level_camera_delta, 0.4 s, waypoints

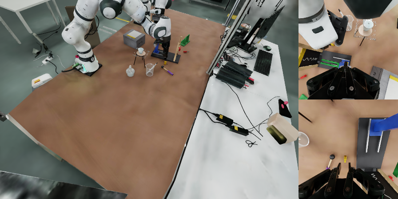R 214 795 1070, 17 98 -6, 34 0 94, 30. L 112 678 1223, -6 93 -36, -99 0 15, 0. Camera 876, 5 81 58, 100 -7 0

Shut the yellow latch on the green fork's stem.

R499501500500500501499 L508524544498501500500
